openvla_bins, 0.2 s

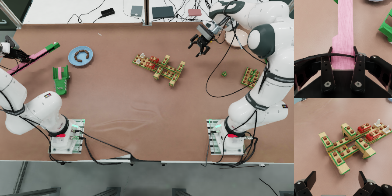R 319 -319 1160, -58 63 52, -48 -78 40, 88. L -849 -288 1202, 38 5 92, 69 65 -32, 43. Camera 1087, -2 -42 -91

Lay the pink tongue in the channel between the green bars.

128 128 128 128 128 128 252 146 117 133 127 128 137 8
